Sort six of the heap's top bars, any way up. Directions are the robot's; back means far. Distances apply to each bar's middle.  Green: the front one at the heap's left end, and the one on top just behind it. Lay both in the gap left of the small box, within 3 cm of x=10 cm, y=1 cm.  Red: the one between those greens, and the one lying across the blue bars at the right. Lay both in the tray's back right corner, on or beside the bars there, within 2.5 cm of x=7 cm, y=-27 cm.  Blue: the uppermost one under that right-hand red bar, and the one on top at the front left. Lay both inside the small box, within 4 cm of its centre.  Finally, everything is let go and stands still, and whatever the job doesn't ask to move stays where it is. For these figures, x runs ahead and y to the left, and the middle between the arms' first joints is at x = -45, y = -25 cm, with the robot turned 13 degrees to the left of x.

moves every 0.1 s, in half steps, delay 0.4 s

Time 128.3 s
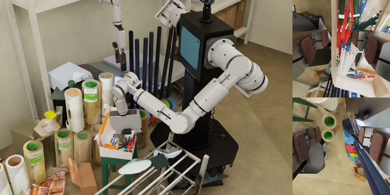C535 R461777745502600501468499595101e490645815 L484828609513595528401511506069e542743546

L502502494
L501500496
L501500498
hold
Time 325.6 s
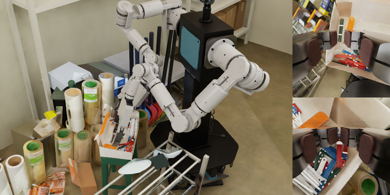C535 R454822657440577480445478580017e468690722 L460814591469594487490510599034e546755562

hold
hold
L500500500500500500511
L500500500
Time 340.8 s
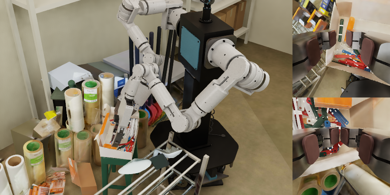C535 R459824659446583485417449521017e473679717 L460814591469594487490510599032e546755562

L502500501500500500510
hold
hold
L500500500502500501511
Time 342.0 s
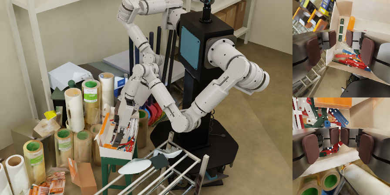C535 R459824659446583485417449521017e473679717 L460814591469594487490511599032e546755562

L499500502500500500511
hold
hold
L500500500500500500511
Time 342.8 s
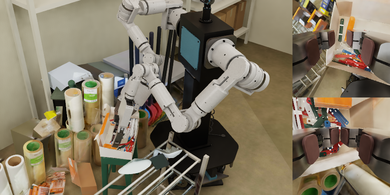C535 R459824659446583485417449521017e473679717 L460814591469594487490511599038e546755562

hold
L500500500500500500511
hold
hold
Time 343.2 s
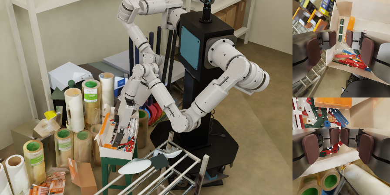C535 R459824659446583485417449521017e473679717 L460814591469594487490511599032e546755562

L500500500500500500511
hold
hold
L501500498500500500511
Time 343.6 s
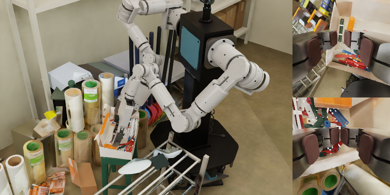C535 R459824659446583485417449521017e473679717 L460814591469594487490511599034e546755562

hold
hold
L499500502500500500511
hold
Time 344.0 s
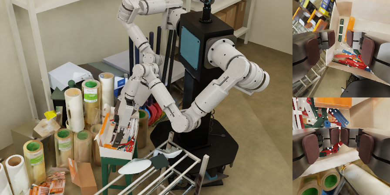C535 R459824659446583485417449521017e473679717 L460814591469594487490511599038e546755562

hold
L500500500500500500511
hold
hold
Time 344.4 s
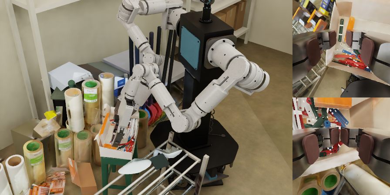C535 R459824659446583485417449521017e473679717 L460814591469594487490511599032e546755562

L500500500500500500511
hold
hold
L500500500500500500511
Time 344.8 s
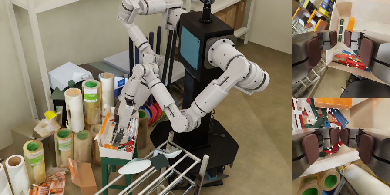C535 R459824659446583485417449521017e473679717 L460814591469594487490511599034e546755562

hold
hold
L500500500500500500511
hold
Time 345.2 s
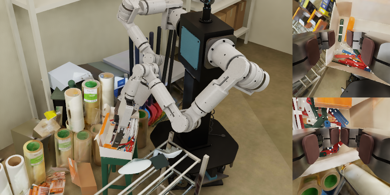C535 R459824659446583485417449521017e473679717 L460814591469594487490511599038e546755562

hold
L500500500500500500511
hold
hold
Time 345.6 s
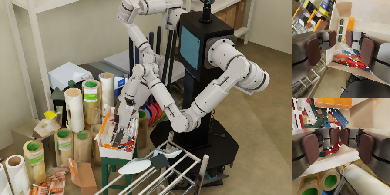C535 R459824659446583485417449521017e473679717 L460814591469594487490511599032e546755562

L500500500500500500511
R499502502
R499504504
R497504501498502499500e482530519 L500500500500500500511
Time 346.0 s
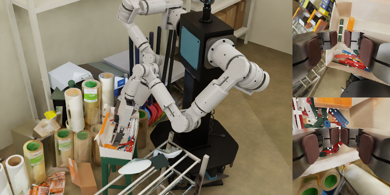C535 R459824659446583485417449521017e473679717 L460814591469594487490510599034e546755562

R497504501e478538524
R501506504
R501504503 L500500500500500500511
R500504500
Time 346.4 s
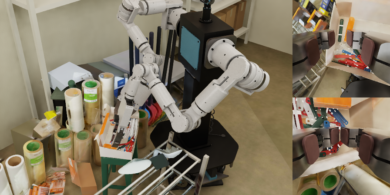C535 R459823659445582485417448521017e472680717 L460814591469594487490510599038e546755562

Re488532515
R500504500e487538519 L500500500500500500511
R503508503
R504504501
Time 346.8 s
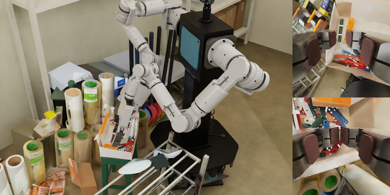C535 R459824659446583485417449522017e470685720 L460814591469594487490510599032e546755562

R500500500 L500500500500500500511
R500500500
hold
L500500500500500500511
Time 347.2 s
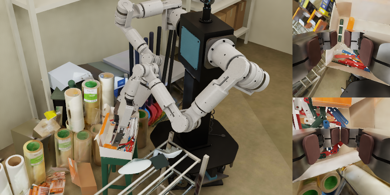C535 R458825659445582485417449522017e468689722 L460814591469594487490510599034e546755562

hold
R498500499
R496500501 L500500500500500500511
R496500501
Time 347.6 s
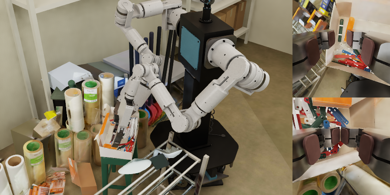C535 R458825659445582485417449522017e468689722 L460814591469594487490510599038e546755562

R496500499e493518512
Re491524514 L500500500500500500511
R499502502
R497500501
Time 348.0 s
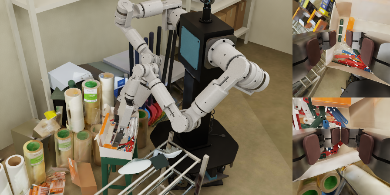C535 R458825659445582485417449522017e468689723 L460814591469594487490510599032e546755562

R496500501 L500500500500500500511
R494500500
Re495518509
R498500499e494520511 L500500500500500500511
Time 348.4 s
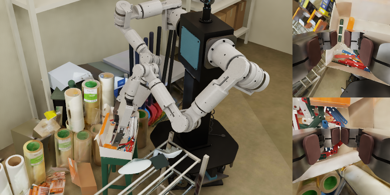C535 R457825659446583485417449522017e467692724 L460814591469594487490510599034e546755562

R497502501
R496500501
R496500501 L500498500500500500511
hold
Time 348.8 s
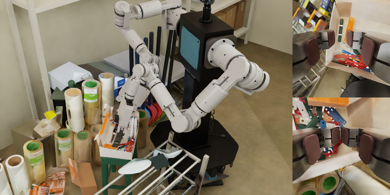C535 R456825659445582485417449522017e466693726 L460814591469594487490510599038e546755562

hold
Re499512504 L500502500500500500511
Re499512504
hold
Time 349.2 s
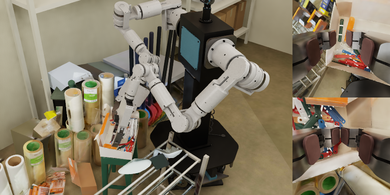C535 R456825660445582485417449522017e465694727 L460814591469594487490511599032e546755562

L500500500500500500511
hold
hold
L500500500500500500512
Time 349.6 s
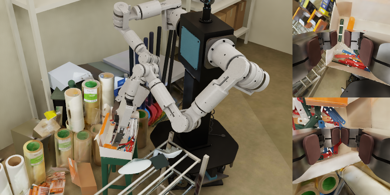C535 R456825659446583485417449522017e465695727 L460814591469594487490511599034e546755562

hold
hold
L500500500500500500511
hold
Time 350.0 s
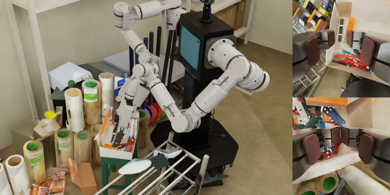C535 R456825659446583485417449522017e465695727 L460814591469594487490511599038e546755562

hold
L500500500500500500511
hold
hold
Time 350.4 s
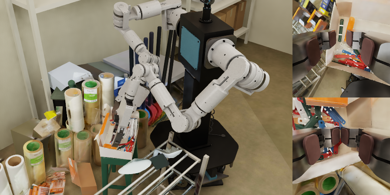C535 R456825659446583485417449522017e465695727 L460814591469594487490510599033e546755562

L500500500500500500511
hold
hold
L500500500500500500511
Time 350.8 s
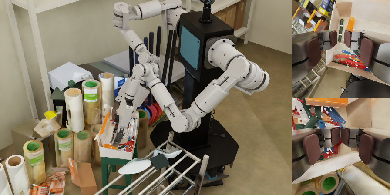C535 R456825659446583485417449522017e465695727 L460814591469594487490510599034e546755562

hold
hold
L500498500500500500511
hold
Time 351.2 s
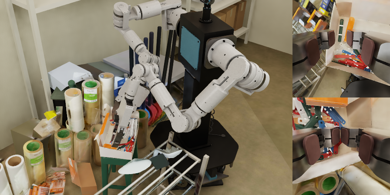C535 R456825659446583485417449522017e465695727 L460814591469594487490510599038e546755562

hold
L500500500500500500511
hold
hold
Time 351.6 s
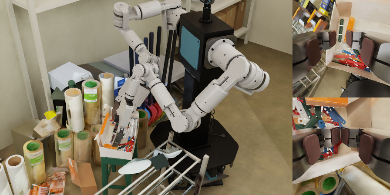C535 R456825659446583485417449522017e465695727 L460814591469594487490511599031e546755562

L500500500500500500512
hold
hold
L500500500500500500511
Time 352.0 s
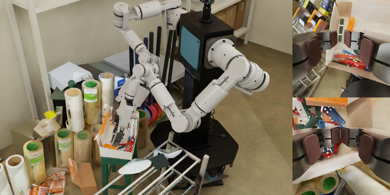C535 R456825659446583485417449522017e465695727 L460814591469594487490511599034e546755562

hold
hold
L500500500500500500511
hold
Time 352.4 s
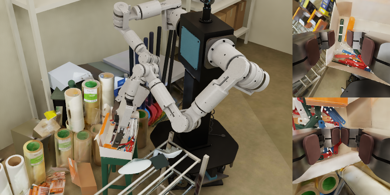C535 R456825659446583485417449522017e465695727 L460814591469594487490511599039e546755562

hold
L500500500500500500511
hold
hold
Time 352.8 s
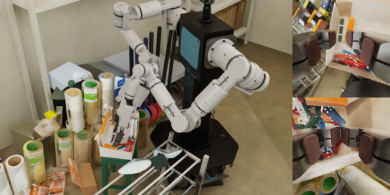C535 R456825659446583485417449522017e465695727 L460814591469594487490511599032e546755562

L500500500500500500511
hold
hold
L500500500500500500511
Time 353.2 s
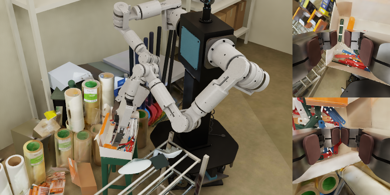C535 R456825659446583485417449522017e465695727 L460814591469594487490511599034e546755562

hold
hold
L500500500500500500511
hold
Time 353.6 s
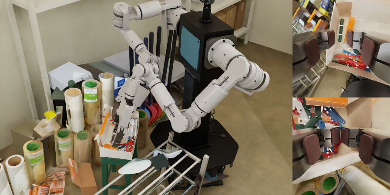C535 R456825659446583485417449522017e465695727 L460814591469594487490511599038e546755562

hold
L500500500499500502511
hold
hold
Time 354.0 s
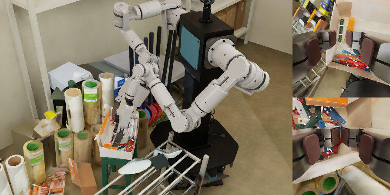C535 R456825659446583485417449522017e465695727 L460814591469594487490511599031e546755562

L500500500500500500512
hold
hold
L500500500500500500511
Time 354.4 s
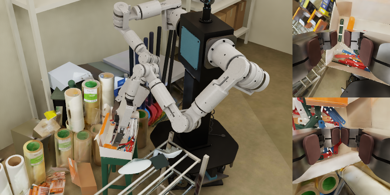C535 R456825659446583485417449522017e465695727 L460814591469594487490511599034e547755562

hold
hold
L500500500500500500511
hold
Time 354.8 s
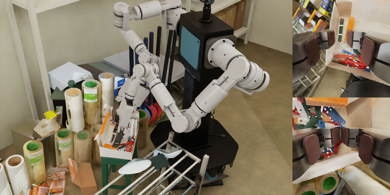C535 R456825659446583485417449522017e465695727 L460814591469594487490511599039e547755562

hold
L500502500501500498511
hold
hold
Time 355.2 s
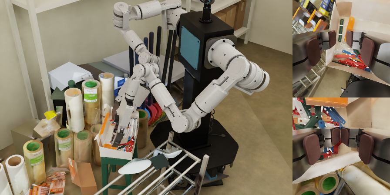C535 R456825659446583485417449522017e465695727 L460814591469594487490511599032e547755562

L500498500500500500511
hold
hold
L500500500500500500511
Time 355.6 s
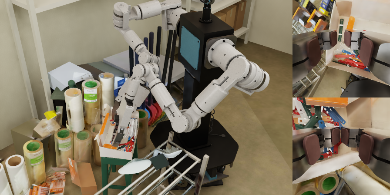C535 R456825659446583485417449522017e465695727 L460814591469594487490510599034e547755562

hold
hold
L500500500500500500511
R498502499502500501500
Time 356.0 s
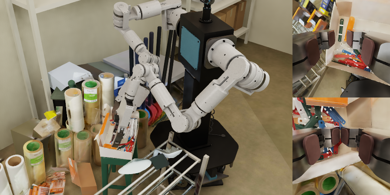C535 R456825659446583485417449522017e465695727 L460814591469594487490510599038e546755562

R496502499
R494500500 L500500500500500500512
R494500500
hold
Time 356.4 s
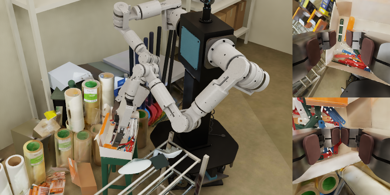C535 R455825659446583485417449522017e465695727 L460814591469594487490510599032e546755562

R498500499 L500500500499500502511
R496500501e497512509
R494502500e496514511
R500500500 L500500500501500498510
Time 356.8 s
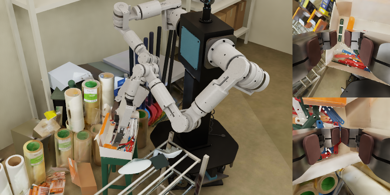C535 R455825659445582486417448521017e465696728 L460814591469594487490510599035e546755562

R500500500
hold
L500500500500500500511
hold
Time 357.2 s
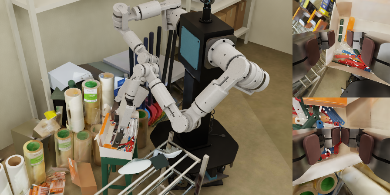C535 R454825659446583486417449520017e465697729 L460814591469594487490511599039e547755562

hold
L500500500500500500511
hold
hold
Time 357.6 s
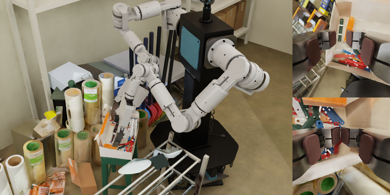C535 R454825659446583486417449520017e465697729 L460814591469594487490510599032e546755562

L500500500500500500511
hold
hold
L500500500500500500512
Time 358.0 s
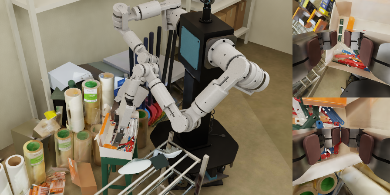C535 R454825659446583486417449520017e465697729 L460814591469594487490510599034e546755562

hold
hold
L500500500500500500511
hold
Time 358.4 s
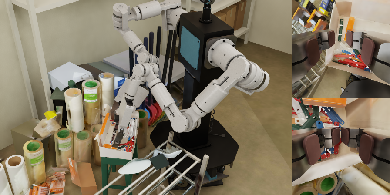C535 R454825659446583486417449520017e465697729 L460814591469594487490510599038e546755562

hold
L500500500500500500511
hold
hold
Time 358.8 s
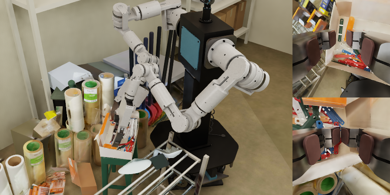C535 R454825659445583486417449520017e465697729 L460814591469594487490510599033e546755562

L500500500500500500511
hold
hold
L500500500500500500511
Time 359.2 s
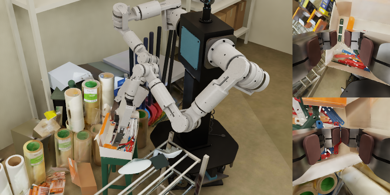C535 R454825659445583486417449520017e465697729 L460814591469594487490510599035e546755562

hold
hold
L500500500500500500511
hold
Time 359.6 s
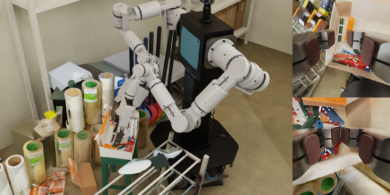C535 R454825659445583486417449520017e465697729 L460814591469594487490510599038e546755562

hold
L500500500500500500511
hold
hold
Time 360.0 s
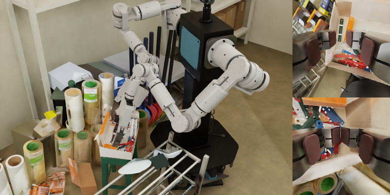C535 R454825659445583486417449520017e465697729 L460814591469594487490510599032e546755562

L500500500500500500511
hold
hold
L500500500500500500512
